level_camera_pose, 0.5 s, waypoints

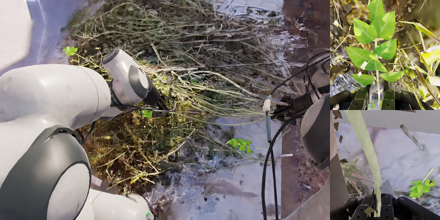R 380 824 361, -57 82 6, -10 0 -100, 10. L -75 756 370, 39 92 -11, 8 8 99, 22. Camera 915, -10 89 45, 99 11 0
R595706340443582506490500400010 L481689343539592489508508599022

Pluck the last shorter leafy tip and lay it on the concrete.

R595706340443582506490500400000 L482689343539591489508508599005
